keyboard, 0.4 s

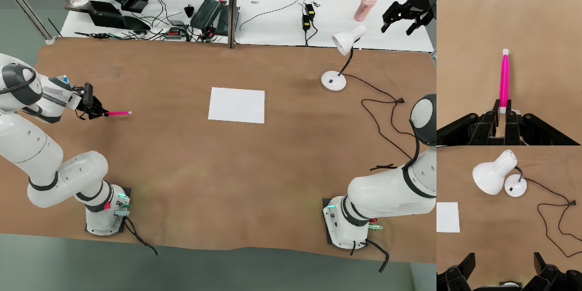R 629 662 743, -7 100 -1, 100 6 -6, 88. L -584 1111 688, 52 85 8, 16 0 -99, 12. Camera 1169, -1 91 41, 100 1 0

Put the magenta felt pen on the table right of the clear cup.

L> d29 f28 s15 e3 l5 x11
